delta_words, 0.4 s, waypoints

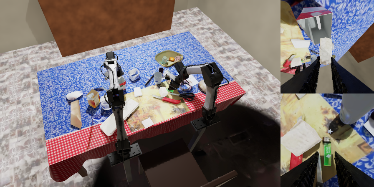R 243 1194 945, -50 87 0, 29 17 94, 41. L -142 1051 966, 25 85 46, -45 -32 84, 28. Camera 1233, 0 80 60, 100 0 0

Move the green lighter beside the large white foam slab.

R left 11 down 30 away 7 tipaway 2 tipleft 2 close 1 L right 1 up 3 near 4 tipnear 1 close 4
